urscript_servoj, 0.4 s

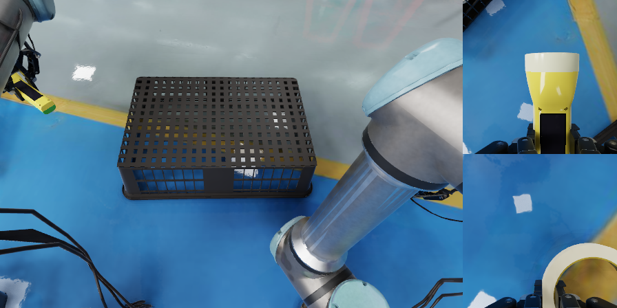R joints 26 -81 124 -134 -90 6, 317 -600 42, 0 0 -100, 94 34 0, 16. L joints 98 -77 81 -94 -90 -222, 561 462 283, 0 1 -100, 76 -65 -1, 35. Camera -45 9 794, 59 -8 -81, -9 -100 3
servoj([0.4526, -1.4067, 2.1665, -2.3308, -1.5702, 0.1019]) # right
rq_move(209) # right
servoj([1.7051, -1.3441, 1.4148, -1.6367, -1.5648, -3.8727]) # left
rq_move(152) # left

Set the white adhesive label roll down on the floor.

servoj([0.4591, -1.3612, 2.1859, -2.3912, -1.5779, 0.1172]) # right
rq_move(254) # right
rq_move(254) # left
